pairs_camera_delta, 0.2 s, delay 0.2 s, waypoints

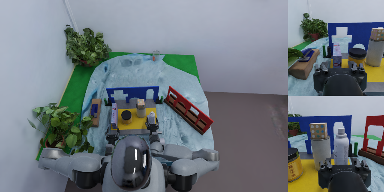R 63 177 1412, -5 -67 74, 100 -4 4, 64. L -241 244 1345, -5 -66 75, 100 -4 3, 68. Camera 1397, 1 -55 -84

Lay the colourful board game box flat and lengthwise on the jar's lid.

R: position x=+2 y=+27 z=-31 rotation rx=+0.3 ry=+0.2 rz=+0.3 grip=+1 | L: position x=-1 y=+0 z=-1 rotation rx=-0.1 ry=-0.2 rz=+0.0 grip=-1
